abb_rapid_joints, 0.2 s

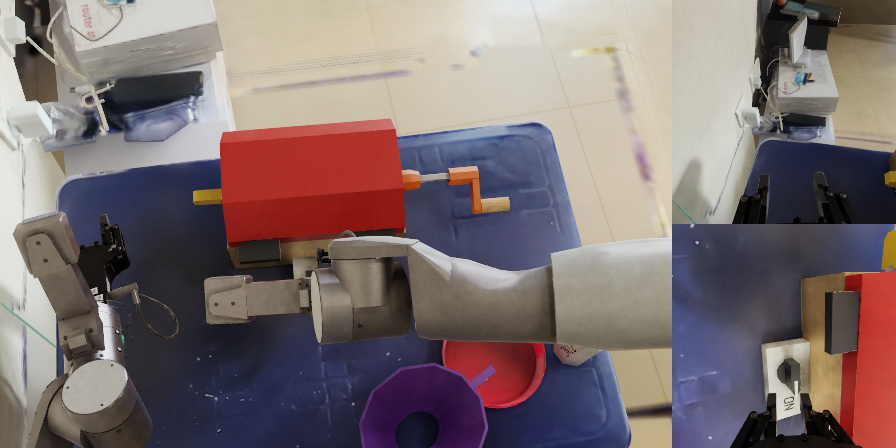R joints 80 23 -103 -100 53 67 2, 424 -11 83, 35 9 -93, 94 -10 34, 22. L joints 2 24 19 -116 -41 35 45, 506 260 146, 89 16 -43, 18 -98 0, 41. Camera 153 12 988, 36 -5 -93, -14 -99 0
T_ROB_R: MoveAbsJ [80.1,22.7,-103.2,-99.6,53.5,67.4,2.5], vmax, fine, tool0;
T_ROB_R: g_MoveTo 21.7;
T_ROB_L: MoveAbsJ [2.1,24.2,18.7,-116.3,-40.7,35.1,45.1], vmax, fine, tool0;
T_ROB_L: g_MoveTo 41.3;

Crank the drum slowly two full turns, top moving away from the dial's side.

T_ROB_R: MoveAbsJ [88.1,27.0,-106.6,-107.3,59.5,66.4,-2.0], vmax, fine, tool0;
T_ROB_R: g_MoveTo 26.9;
T_ROB_L: g_MoveTo 42.2;
